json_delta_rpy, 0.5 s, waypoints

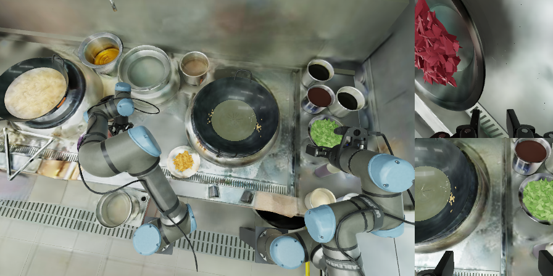R 370 -344 483, 48 0 -88, -1 -100 0, 88. L 484 574 81, -58 22 -79, 44 -72 -53, 32. Camera 109 45 1207, 34 3 -94, 8 -100 0

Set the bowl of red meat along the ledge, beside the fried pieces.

{"left": {"position": {"x": 76.9, "y": 30.6, "z": 14.5}, "rotation": {"roll": 22.3, "pitch": -3.8, "yaw": -0.6}}}
